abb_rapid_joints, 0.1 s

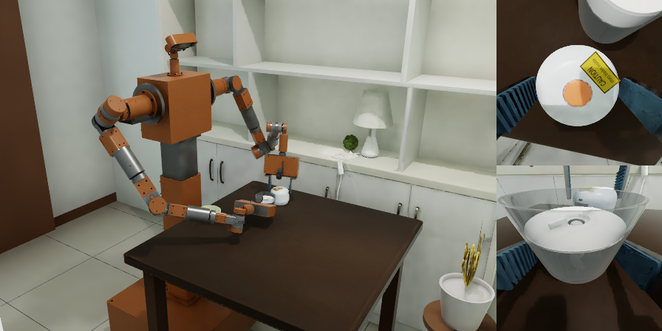R joints 131 -92 -142 -47 104 62 -93, 364 140 26, -19 92 -34, 98 20 0, 86. L joints -104 -71 130 -127 -33 112 16, 370 272 64, 5 -20 -98, -95 -30 1, 88. Camera 1332 -1416 890, -53 78 -34, 83 56 0
T_ROB_R: MoveAbsJ [131.0,-91.9,-141.7,-46.9,104.1,62.2,-93.0], vmax, fine, tool0;
T_ROB_R: g_MoveTo 85.8;
T_ROB_L: MoveAbsJ [-104.2,-71.2,130.0,-126.9,-32.6,111.6,16.4], vmax, fine, tool0;
T_ROB_L: g_MoveTo 88.0;

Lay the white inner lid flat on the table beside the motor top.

T_ROB_R: g_MoveTo 72.1;
T_ROB_L: MoveAbsJ [-107.8,-72.0,130.3,-128.7,-35.7,116.0,15.5], vmax, fine, tool0;
T_ROB_L: g_MoveTo 81.8;
